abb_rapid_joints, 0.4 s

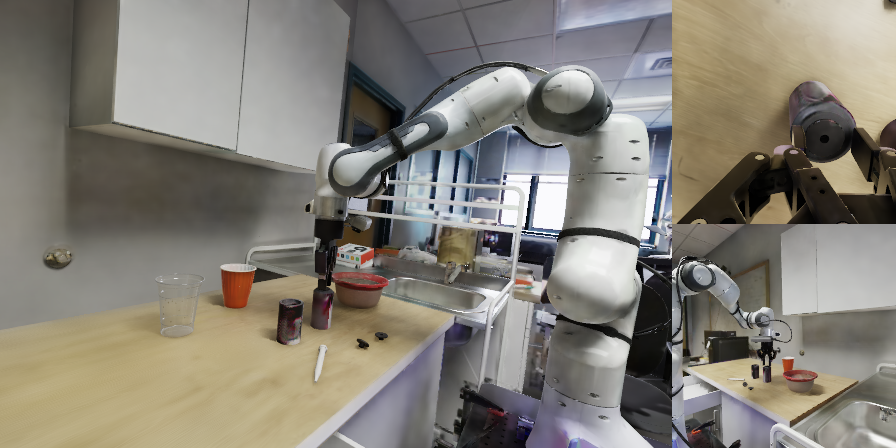R joints -16 2 22 -121 -1 122 -13, 539 64 263, -1 1 -100, -35 94 1, 41. Camera 85 741 464, 54 -84 -6, -83 -54 9
MoveAbsJ [-15.5,2.1,22.3,-121.3,-1.4,122.4,-12.6], vmax, fine, tool0;
g_MoveTo 40.8;

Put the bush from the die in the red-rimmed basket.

MoveAbsJ [-15.5,2.9,22.3,-121.8,-2.0,124.1,-12.2], vmax, fine, tool0;
g_MoveTo 41.1;
